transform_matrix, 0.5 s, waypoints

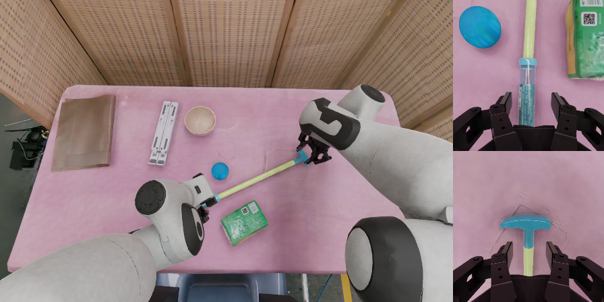R 578 -275 62, -14 23 -96, -87 -50 1, 44. L 374 77 75, 13 -22 -97, -85 -53 0, 52. Camera 243 -2 879, 37 1 -93, 6 -100 2
right matrix: 0.477 -0.867 -0.142 0.578 -0.838 -0.498 0.226 -0.275 -0.267 0.011 -0.964 0.062; gripper: 0.044
left matrix: 0.510 -0.850 0.133 0.374 -0.821 -0.527 -0.217 0.077 0.255 0.001 -0.967 0.075; gripper: 0.052

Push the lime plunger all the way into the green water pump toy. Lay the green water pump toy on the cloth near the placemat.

right matrix: 0.479 -0.868 -0.134 0.574 -0.838 -0.497 0.226 -0.267 -0.263 0.004 -0.965 0.023; gripper: 0.004
left matrix: 0.511 -0.848 0.140 0.383 -0.819 -0.530 -0.218 0.062 0.259 -0.003 -0.966 0.029; gripper: 0.012
